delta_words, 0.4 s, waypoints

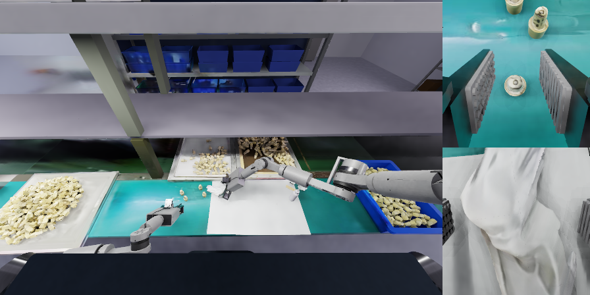R 1 801 422, -52 85 8, 15 0 99, 81. L -222 739 299, 2 82 58, 100 -1 -1, 32. Base. Camera 818, 0 73 69, 100 0 0

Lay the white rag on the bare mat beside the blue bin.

R left 1 down 7 tipaway 0 L left 7 down 9 away 1 tipleft 1 open 2
